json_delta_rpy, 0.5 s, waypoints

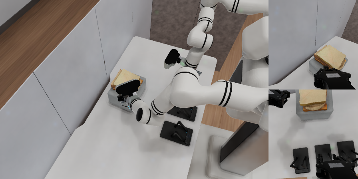R 273 -18 158, 9 6 -99, -10 -99 -7, 41. L 519 95 171, 54 -57 -62, -72 -70 1, 2. Camera 262 628 1021, 21 -55 -81, -94 -35 0

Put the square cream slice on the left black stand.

{"right": {"position": {"x": 77.1, "y": -51.5, "z": 13.2}, "rotation": {"roll": 28.0, "pitch": -16.8, "yaw": -26.0}, "grip": 0.67}, "left": {"position": {"x": -0.1, "y": 0.2, "z": 0.1}, "rotation": {"roll": 0.1, "pitch": 0.1, "yaw": 0.1}, "grip": 0.03}}
